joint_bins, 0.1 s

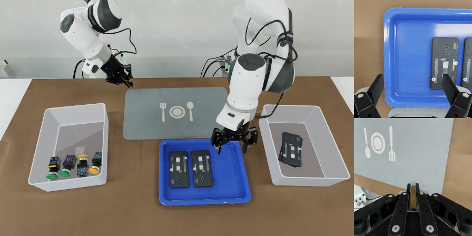R joints 12 -32 6 -161 40 130 -12, 319 -208 115, -3 47 -88, 6 -88 -47, 11. L joints -38 20 16 -101 1 136 -23, 675 183 136, 28 1 -96, 2 -100 0, 87. Camera 1037 -33 853, -58 3 -81, 3 100 2

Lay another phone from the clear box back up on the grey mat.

128 128 128 128 128 128 128 0 134 122 130 124 125 123 142 255
